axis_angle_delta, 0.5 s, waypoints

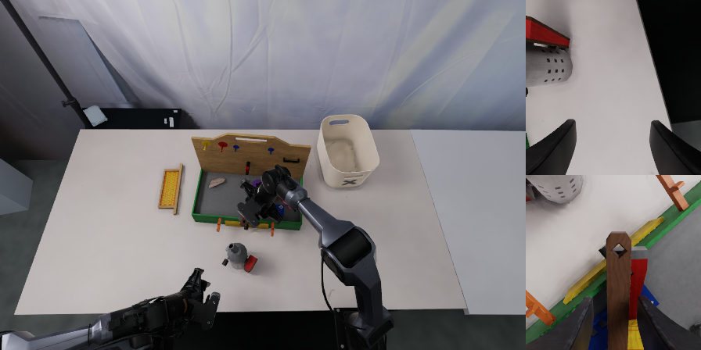R 338 -2 107, -2 24 -97, 71 69 16, 35. L 85 150 117, 26 -27 -93, -89 30 -34, 61. Camera -7 -1 988, 48 -3 -88, -2 -100 2

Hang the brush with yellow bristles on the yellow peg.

right position: 0.1 0.6 -1.5; rotation: 0.36 -0.93 0.01 0.4; gripper: 3.5
left position: 0.0 0.0 0.0; gripper: 6.2
